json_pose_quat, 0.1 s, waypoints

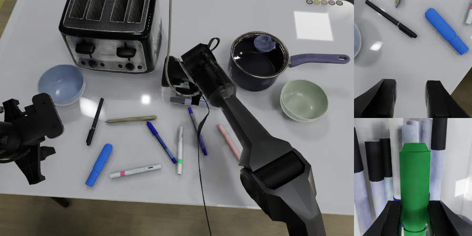R 520 -64 73, 41 -7 -91, 90 -12 41, 21. L 284 265 184, 31 -3 -95, -87 -40 -27, 26. Camera 111 -14 692, 42 1 -91, 3 -100 0
{"right": {"position": [0.520, -0.064, 0.073], "rotation": [0.164, 0.737, 0.642, 0.132], "gripper": 0.021}, "left": {"position": [0.284, 0.265, 0.184], "rotation": [0.072, -0.826, 0.542, -0.139], "gripper": 0.026}}

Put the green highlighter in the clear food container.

{"right": {"position": [0.533, -0.063, 0.081], "rotation": [0.181, 0.736, 0.633, 0.157], "gripper": 0.000}, "left": {"rotation": [0.071, -0.826, 0.542, -0.140]}}
